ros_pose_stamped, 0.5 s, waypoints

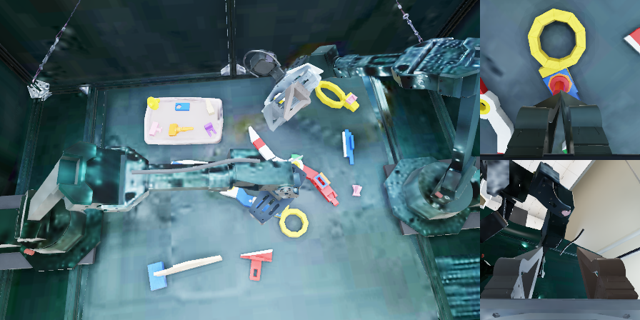R 130 -75 247, -83 46 32, 2 -54 84, 44. L 2 -74 57, 1 -3 -100, -66 75 -3, 0. Camera -168 27 795, 37 -3 -93, -9 -100 -1
right_pose: {position: {x: 0.1298, y: -0.0751, z: 0.2469}, orientation: {x: 0.405, y: -0.420, z: -0.777, w: 0.234}}
right_gripper: {position: 0.0445}
left_pose: {position: {x: 0.0024, y: -0.0735, z: 0.0568}, orientation: {x: 0.353, y: -0.935, z: 0.015, w: 0.001}}
left_gripper: {position: 0.0000}

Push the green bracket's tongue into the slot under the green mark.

right_pose: {position: {x: 0.1298, y: -0.0751, z: 0.2468}, orientation: {x: 0.405, y: -0.420, z: -0.777, w: 0.234}}
left_pose: {position: {x: 0.0063, y: -0.0223, z: 0.0866}, orientation: {x: 0.132, y: -0.991, z: 0.013, w: -0.004}}
left_gripper: {position: 0.0380}
